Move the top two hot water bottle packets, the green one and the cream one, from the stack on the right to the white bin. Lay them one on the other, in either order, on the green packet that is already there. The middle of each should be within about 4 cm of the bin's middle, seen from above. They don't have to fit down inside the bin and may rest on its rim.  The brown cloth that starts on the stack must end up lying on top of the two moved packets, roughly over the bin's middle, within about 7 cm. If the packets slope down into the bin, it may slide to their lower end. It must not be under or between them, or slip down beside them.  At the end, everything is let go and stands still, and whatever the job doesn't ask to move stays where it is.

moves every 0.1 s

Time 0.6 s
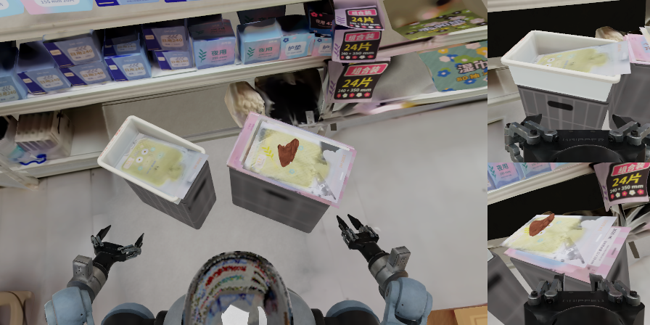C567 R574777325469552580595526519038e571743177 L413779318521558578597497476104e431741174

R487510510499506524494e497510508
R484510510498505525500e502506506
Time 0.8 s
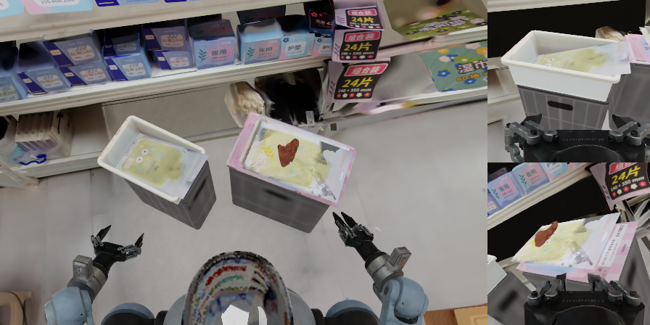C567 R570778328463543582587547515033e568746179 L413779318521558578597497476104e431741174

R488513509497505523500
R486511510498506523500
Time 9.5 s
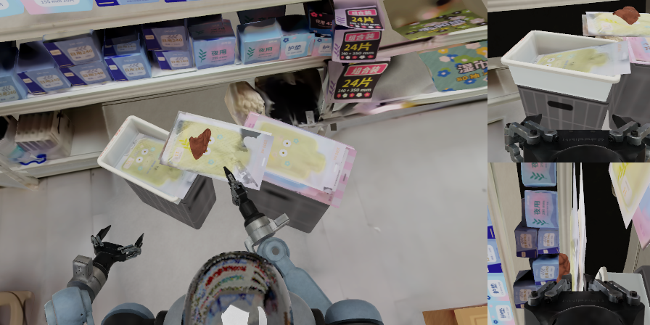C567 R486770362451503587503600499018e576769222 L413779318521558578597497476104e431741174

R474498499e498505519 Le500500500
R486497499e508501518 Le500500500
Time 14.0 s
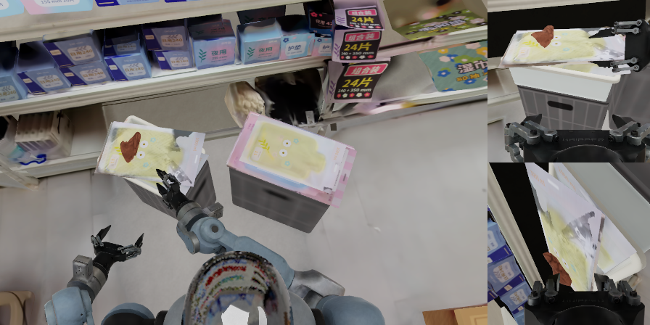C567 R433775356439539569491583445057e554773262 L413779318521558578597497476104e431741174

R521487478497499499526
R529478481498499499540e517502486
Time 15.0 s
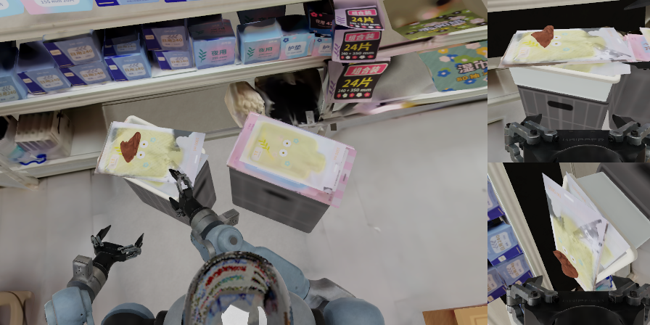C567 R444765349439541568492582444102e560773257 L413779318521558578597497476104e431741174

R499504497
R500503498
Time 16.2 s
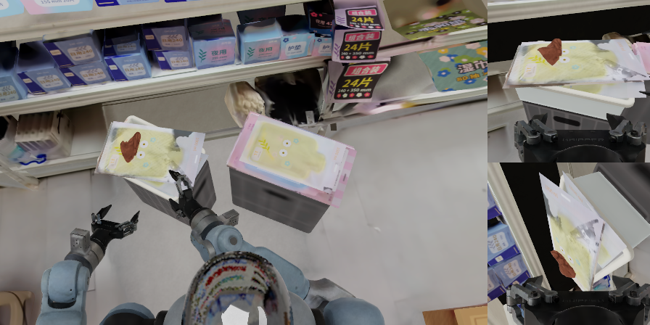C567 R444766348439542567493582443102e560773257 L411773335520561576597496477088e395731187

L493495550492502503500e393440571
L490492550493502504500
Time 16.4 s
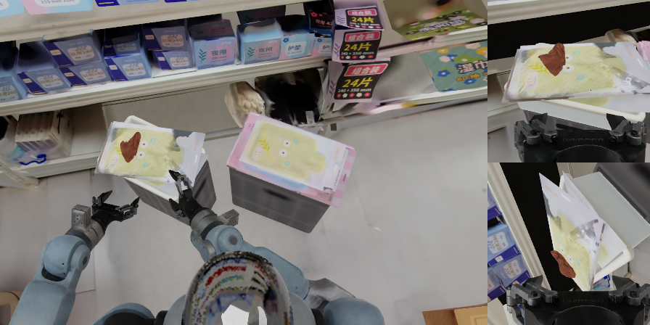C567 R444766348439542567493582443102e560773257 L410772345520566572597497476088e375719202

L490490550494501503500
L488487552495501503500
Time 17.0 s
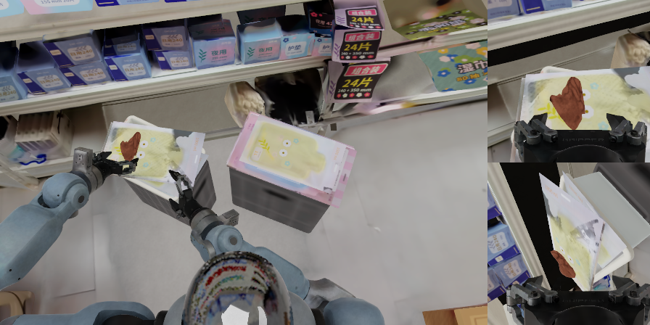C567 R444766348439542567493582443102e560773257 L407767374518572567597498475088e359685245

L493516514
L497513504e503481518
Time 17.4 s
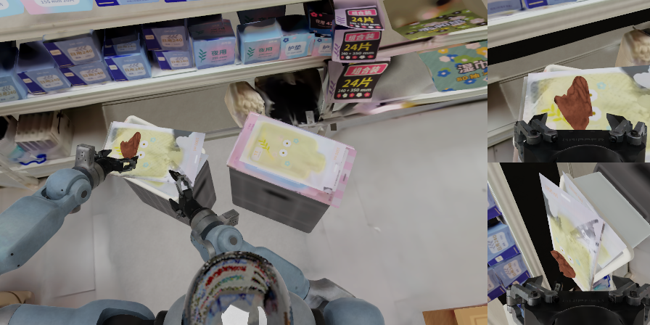C567 R444766348439542567493582443102e560773257 L406771376517573566597499476088e360677252

hold
hold
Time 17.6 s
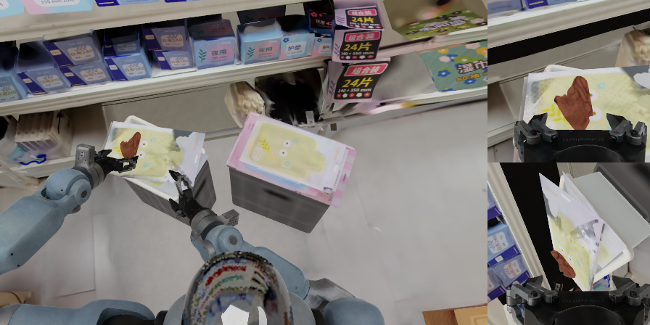C567 R444766348439542567493582443102e560773257 L406771376517573566597499476088e360677252

hold
L502505505
L503510510
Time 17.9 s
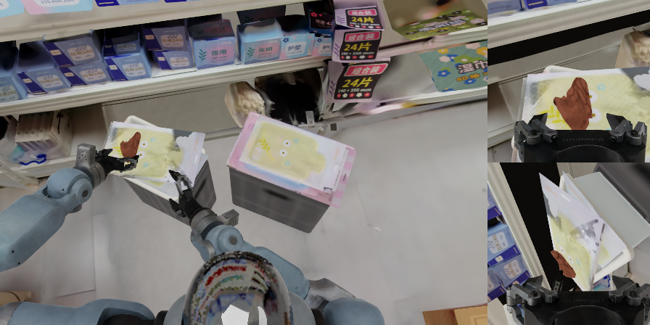C567 R444766348439542567493582443102e560773257 L407772378518573566597498476088e361675255

L502513511
L501512510
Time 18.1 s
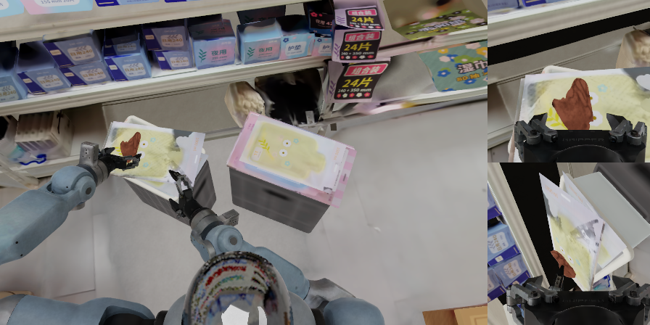C567 R444766348439542567493582443102e560773257 L407774379518573566597499476088e362673259

L501509508
L500507506
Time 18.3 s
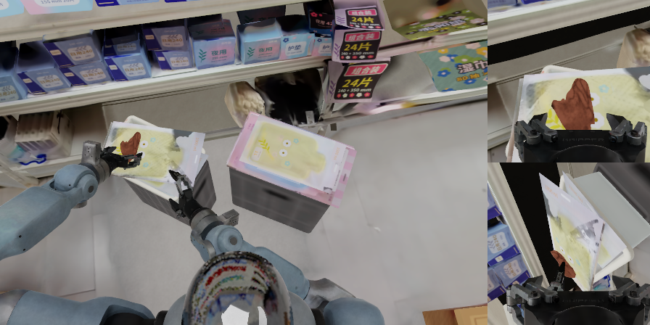C567 R444766348439542567493582443102e560773257 L408776381517573566597499476088e363672262

L500505505
L501505505500501501500
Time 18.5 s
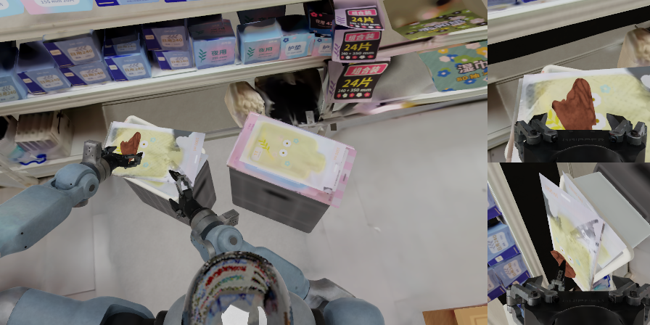C567 R444766348439542567493582443102e560773257 L408777382517573566597499476088e364671265

L502504505
L501504504
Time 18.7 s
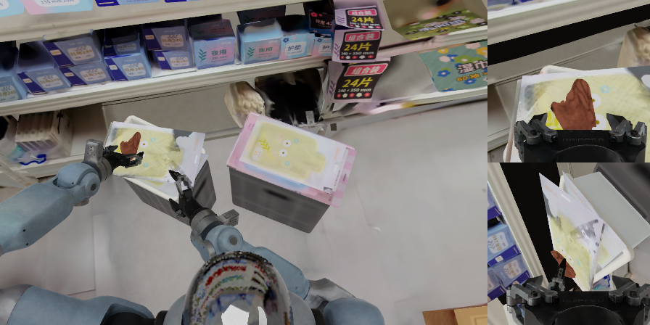C567 R444766348439542567493582443102e560773257 L408778383517573566597500475088e364670266

L501504504
L501504504
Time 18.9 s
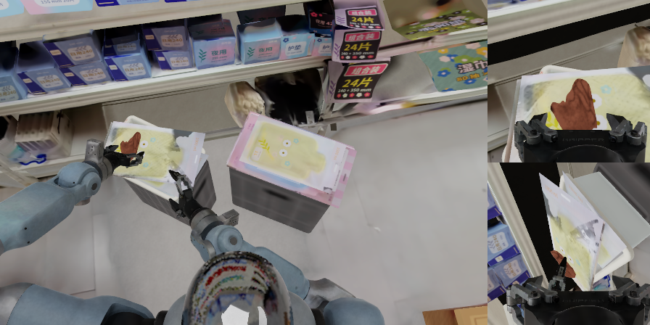C567 R444766348439542567493582443102e560773257 L408778384517573566597500475088e365670267

L501502503500500500495
L500500501500500500495
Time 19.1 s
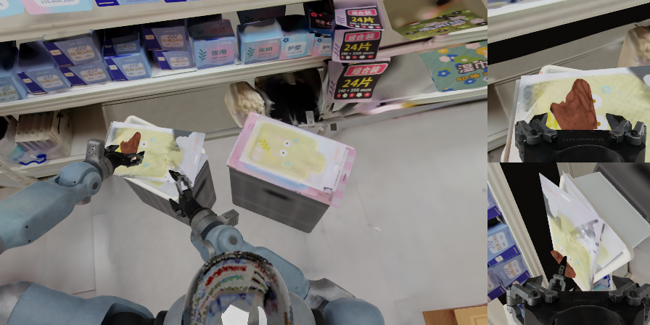C567 R444766348439542567493582443102e560773257 L408779384517573566597500475086e365670268

L500499501500500500492
L500499501500500500492
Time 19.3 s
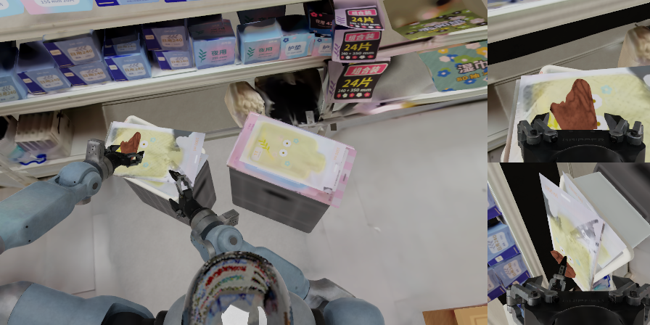C567 R444766348439542567493582443102e560773257 L408779384517573566597500475081e365670268

L500499501500500500492
L500500500500500500492
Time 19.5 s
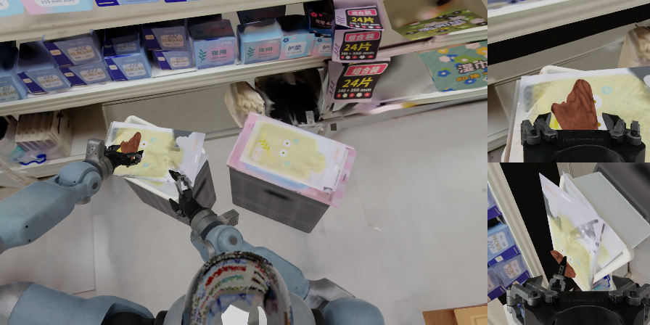C567 R444766348439542567493582443102e560773257 L408779384517573566597500475077e365670268

L500500500500500500492
L500500500500500500492
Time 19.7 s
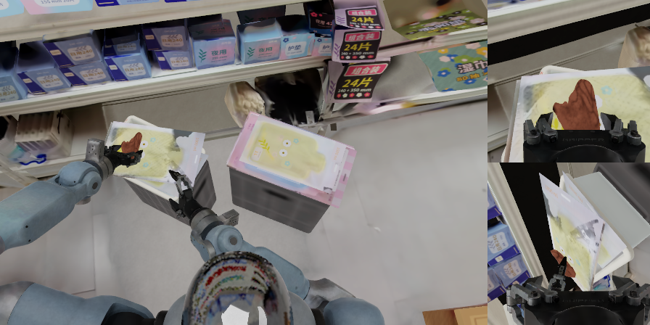C567 R444766348439542567493582443102e560773257 L408779384517573566597500475071e365670268

L500500500500500500492
L500500500500500500492
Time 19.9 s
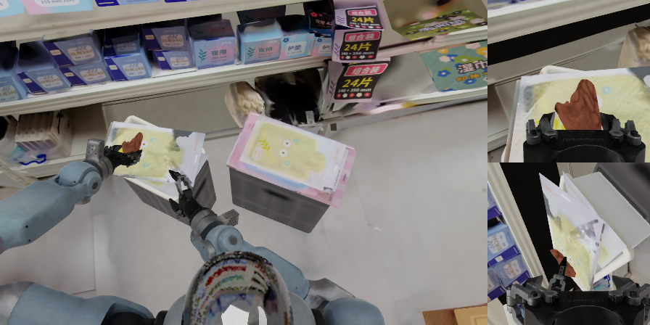C567 R444766348439542567493582443102e560773257 L408779384517573566597500475066e365670268

L500500500500500500492
L500500500500500500492
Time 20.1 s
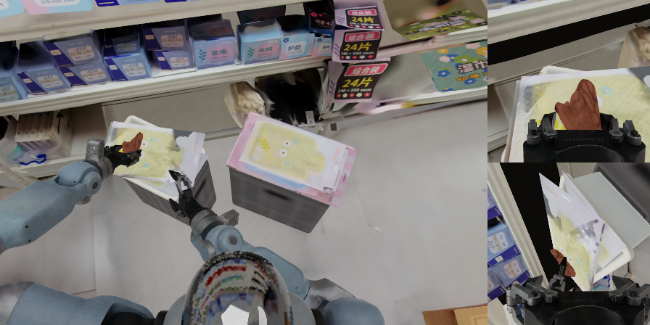C567 R444766348439542567493582443102e560773257 L408779384517573566597500475063e365670268

L500500500500500500492
L500500500500500500492
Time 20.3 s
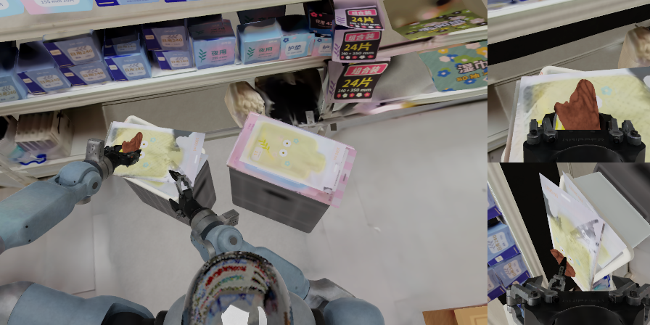C567 R444766348439542567493582443102e560773257 L408779384517573566597500475061e365670268

L500500500500500500492
L500500500500500500495
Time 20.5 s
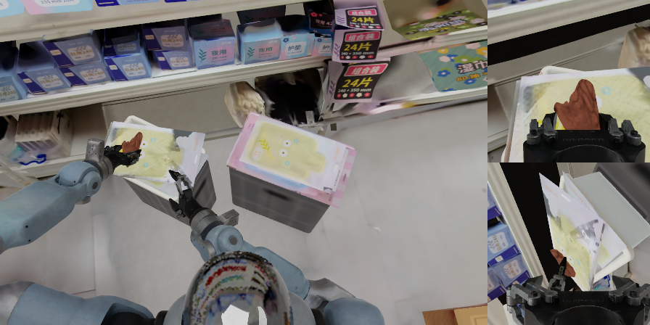C567 R444766348439542567493582443102e560773257 L408779384517573566597500475060e365670268

L500500500500500500495
L500500500500500500506
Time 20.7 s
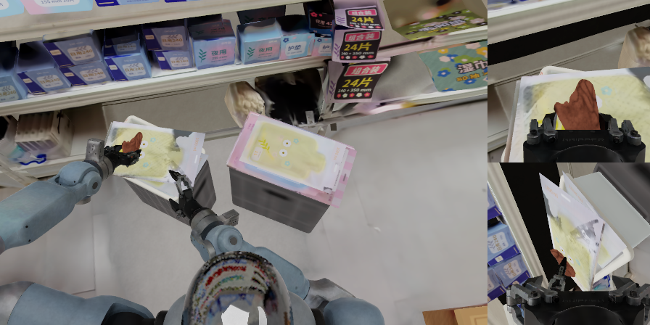C567 R444766348439542567493582443102e560773257 L408779384517573566597500475060e365670268

hold
hold
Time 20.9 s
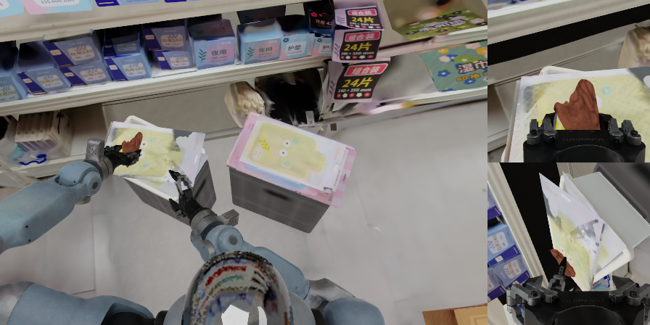C567 R444766348439542567493582443102e560773257 L408779384517573566597500475060e365670268

hold
L500495500
L500489500
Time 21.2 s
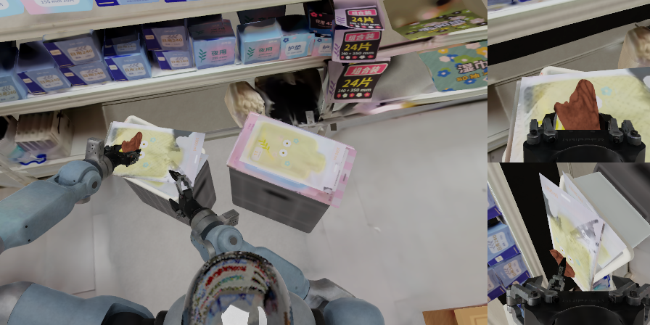C567 R444766348439542567493582443102e560773257 L408778384517573566597500475060e365670268

L511486498
L521488496
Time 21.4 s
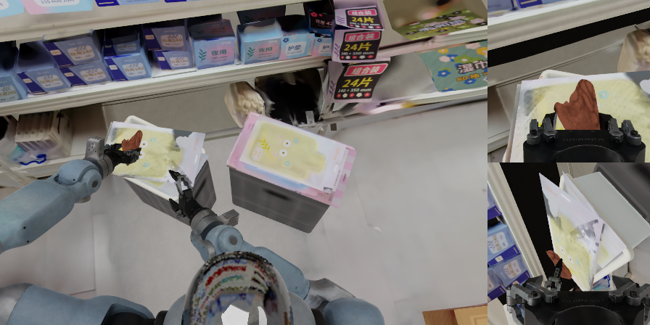C567 R444766348439542567493582443102e560773257 L410775384517573566597500476060e365669267

L531494494
L535498494
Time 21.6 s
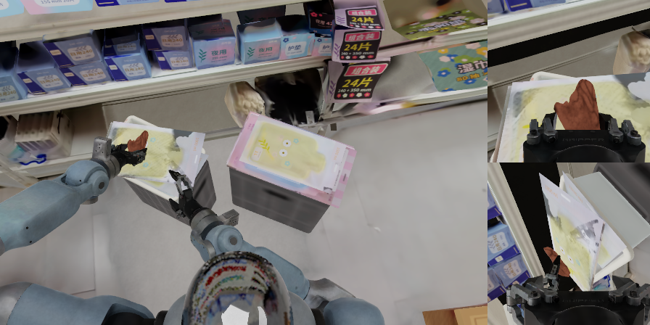C567 R444766348439542567493582443102e560773257 L416774383517573566597500476060e366669269

L526506495
L514511496
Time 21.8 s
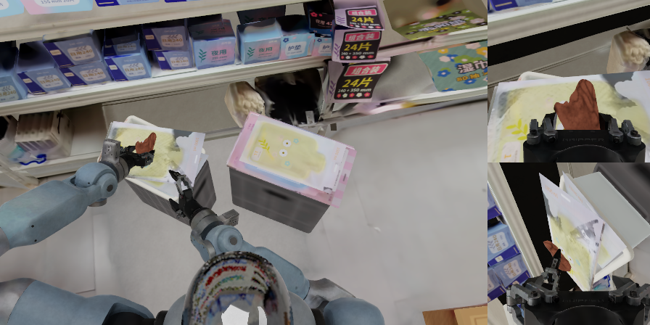C567 R444766348439542567493582443102e560773257 L421775382518573566597499475060e366668271

L503511498
L501509499
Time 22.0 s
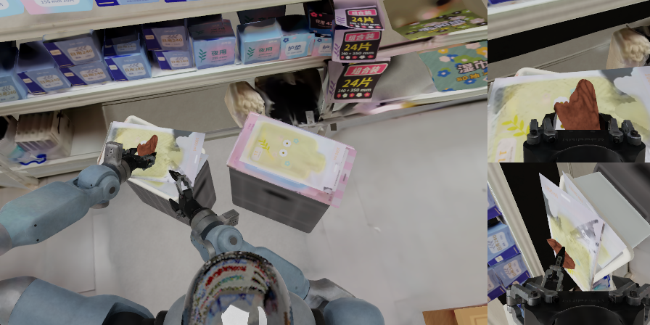C567 R444766348439542567493582443102e560773257 L422778381518573566597499475060e367668272

L500504501
hold
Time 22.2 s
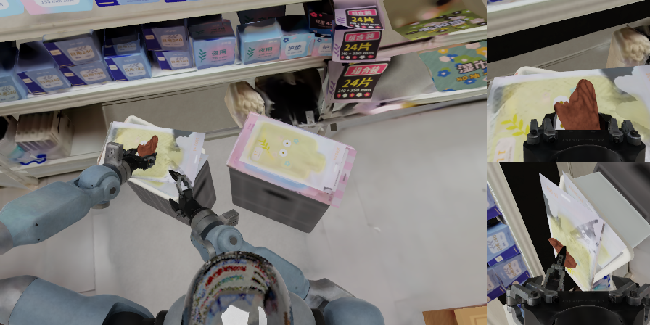C567 R444766348439542567493582443102e560773257 L422778381518573566597499475060e367669273

hold
hold
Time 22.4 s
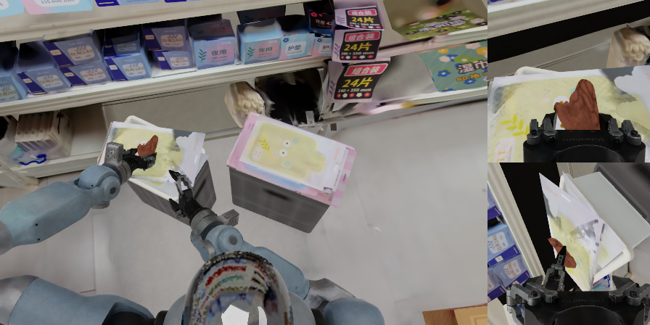C567 R444766348439542567493582443102e560773257 L422778381518573566597499475060e367669273

L500500501500500500528
L500500500500500500528
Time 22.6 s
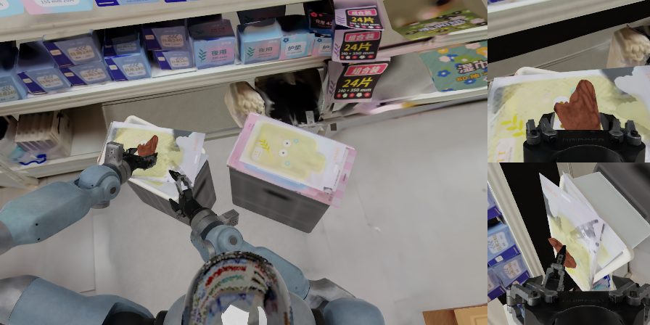C567 R444766348439542567493582443102e560773257 L422778381518573566597499475075e367669273

L499500500500500500520
L500500500500500500506
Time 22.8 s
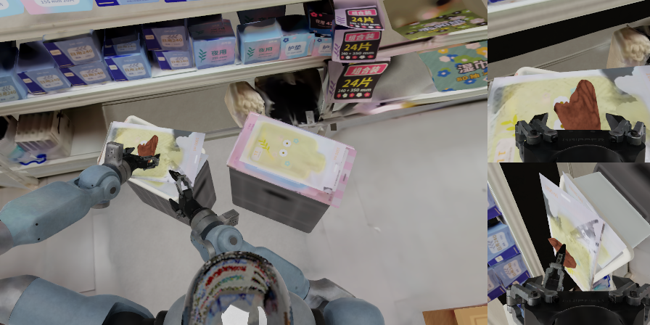C567 R444766348439542567493582443102e560773257 L422778381517573566597499475087e367669273

hold
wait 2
L498490491
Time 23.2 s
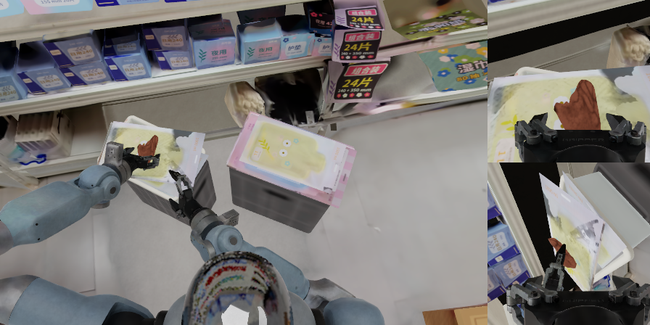C567 R444766348439542567493582443102e560773257 L421778381517573566597500475088e367669272

L496480482
L496475479
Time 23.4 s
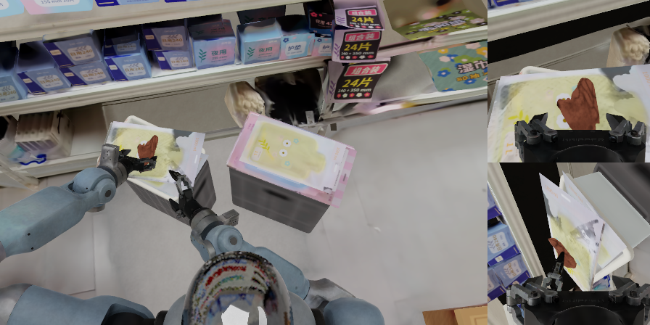C567 R444766348439542567493582443102e560773257 L420774377517574566597500475088e364670265

L498474479
L498474480
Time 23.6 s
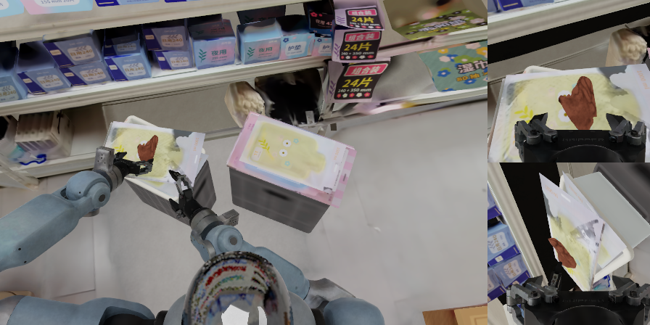C567 R444766348439542567493582443102e560773257 L418769372517574565597500475088e361674255

L499474480
L500483489
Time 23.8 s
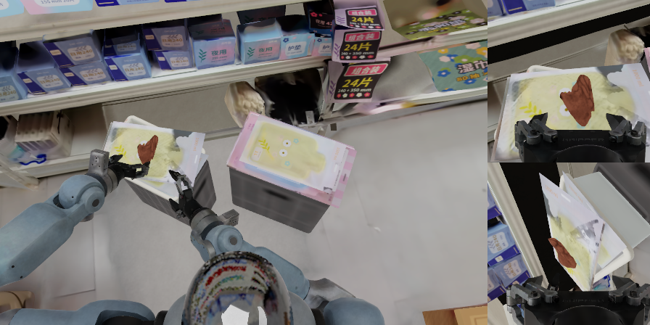C567 R444766348439542567493582443102e560773257 L418765369517574566597500475088e360680247

L503492498
hold
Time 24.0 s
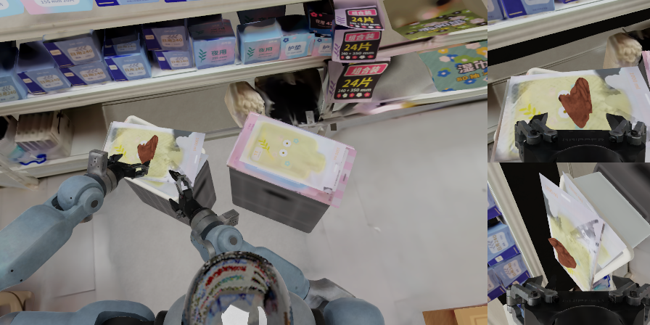C567 R444766348439542567493582443102e560773257 L418763369517573566597499475088e359682246

hold
hold
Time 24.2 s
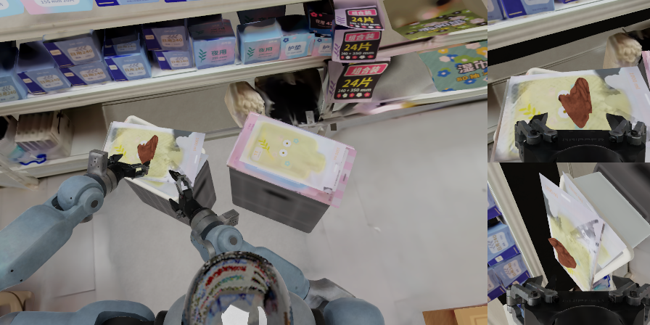C567 R444766348439542567493582443102e560773257 L418763369518573566597499475088e359682246

hold
hold
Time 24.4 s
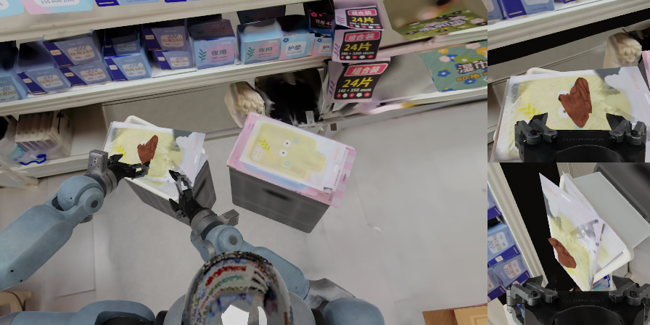C567 R444766348439542567493582443102e560773257 L418763368518573566597499475088e359682246

hold
hold
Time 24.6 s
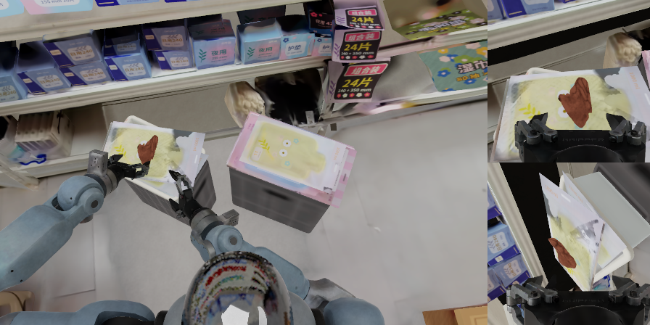C567 R444766348439542567493582443102e560773257 L418763368517573566597499475088e359682246

hold
hold
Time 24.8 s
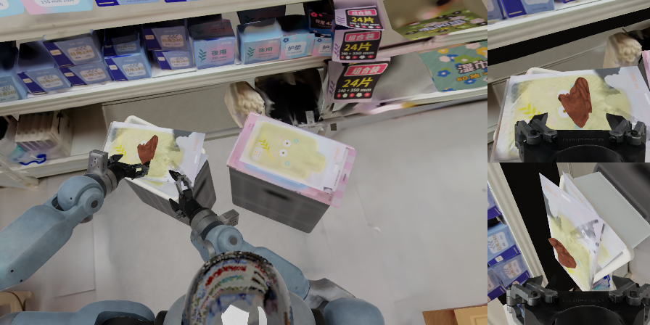C567 R444766348439542567493582443102e560773257 L418763368517573566597499475088e359682246

hold
hold
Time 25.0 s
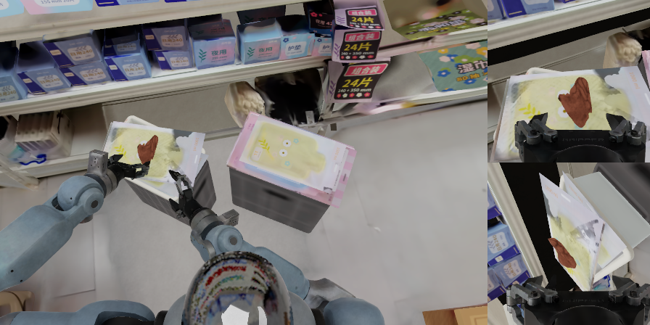C567 R444766348439542567493582443102e560773257 L418763368517573566597499475088e359682246

hold
hold
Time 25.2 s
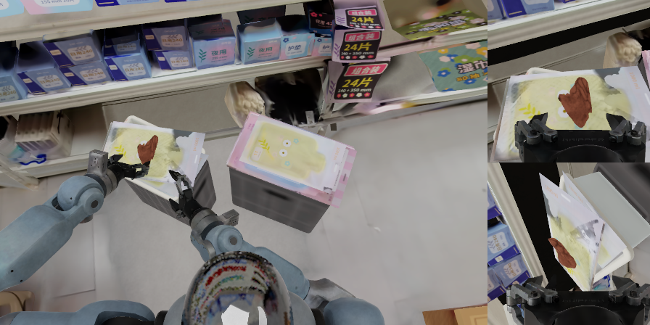C567 R444766348439542567493582443102e560773257 L418763368517573566597499475088e359682246

done
